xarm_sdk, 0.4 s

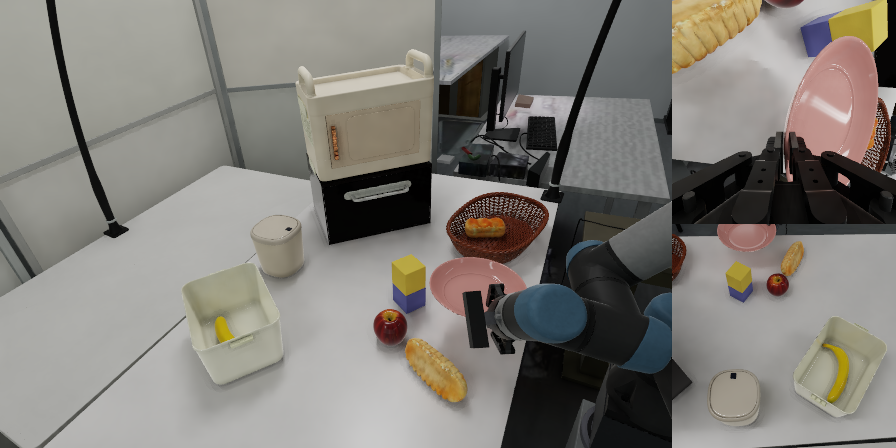R 291 59 135, 37 -57 -73, 40 -62 68, 5. Camera 170 690 758, 51 -68 -53, -83 -55 -10
arm.set_servo_cartesian([290.7, 59.4, 134.8, 137.1, 0.0, 32.9])
arm.set_gripper_position(47)

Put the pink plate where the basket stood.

arm.set_servo_cartesian([368.2, 243.2, 127.6, 137.2, 0.1, 58.5])
arm.set_gripper_position(0)
